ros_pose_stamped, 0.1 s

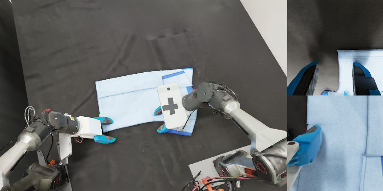R 183 -86 21, -1 50 -87, 100 8 4, 56. L 159 111 19, 0 -50 -87, 99 12 -7, 56. Camera -23 -18 952, 33 -1 -94, -6 -100 -1
right_pose: {position: {x: 0.1829, y: -0.0855, z: 0.0209}, orientation: {x: -0.651, y: -0.714, z: -0.189, w: 0.178}}
right_gripper: {position: 0.0561}
left_pose: {position: {x: 0.1592, y: 0.1105, z: 0.0189}, orientation: {x: 0.636, y: 0.728, z: -0.195, w: 0.169}}
left_gripper: {position: 0.0560}

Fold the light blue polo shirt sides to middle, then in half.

right_pose: {position: {x: 0.1851, y: -0.0857, z: 0.0199}, orientation: {x: -0.651, y: -0.714, z: -0.187, w: 0.177}}
right_gripper: {position: 0.0570}
left_pose: {position: {x: 0.1596, y: 0.1108, z: 0.0174}, orientation: {x: 0.637, y: 0.728, z: -0.192, w: 0.167}}
left_gripper: {position: 0.0566}
